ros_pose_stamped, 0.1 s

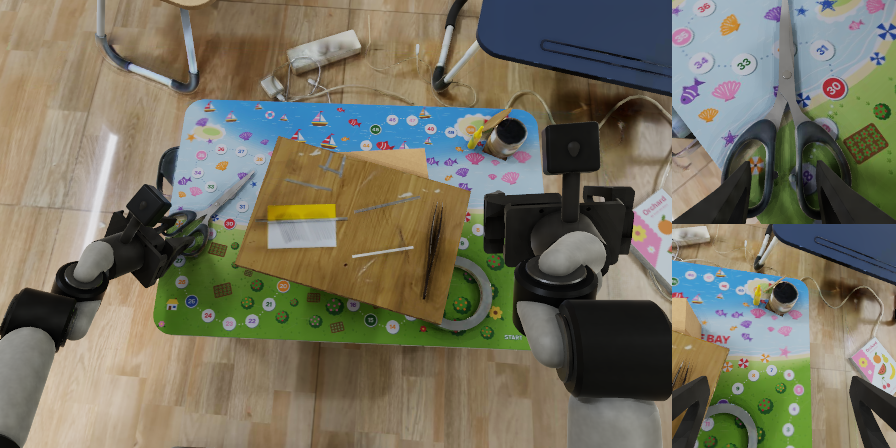R 576 -291 240, 71 -14 -69, 1 -98 21, 89. L 584 187 19, 52 -46 -72, -66 -75 -1, 41. Base. Camera 379 -70 732, 31 1 -95, 4 -100 0
right_pose: {position: {x: 0.5760, y: -0.2908, z: 0.2399}, orientation: {x: 0.918, y: 0.047, z: 0.383, w: 0.097}}
right_gripper: {position: 0.0891}
left_pose: {position: {x: 0.5841, y: 0.1871, z: 0.0193}, orientation: {x: 0.867, y: -0.330, z: 0.351, w: 0.130}}
left_gripper: {position: 0.0406}
base: {forward: 0.0000, left: 0.0000, turn_left: 0.000}

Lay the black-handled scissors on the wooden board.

right_pose: {position: {x: 0.5767, y: -0.2913, z: 0.2393}, orientation: {x: 0.917, y: 0.047, z: 0.384, w: 0.098}}
left_pose: {position: {x: 0.5849, y: 0.1811, z: 0.0155}, orientation: {x: 0.865, y: -0.333, z: 0.351, w: 0.134}}
left_gripper: {position: 0.0000}
base: {forward: -0.0002, left: -0.0002, turn_left: 0.000}
